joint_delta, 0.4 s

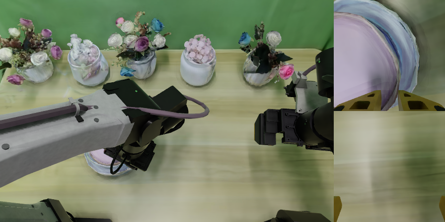R joints -3 59 50 -66 0 0, 196 -240 132, 25 -1 -97, -6 -100 -1, 93. L joints -47 85 52 -64 -14 -26, 169 106 63, 10 26 -96, -36 -89 -28, 15. Camera 1 2 589, 48 2 -88, 3 -100 -1

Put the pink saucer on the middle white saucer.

R500500500500500500501 L486496556455501487501
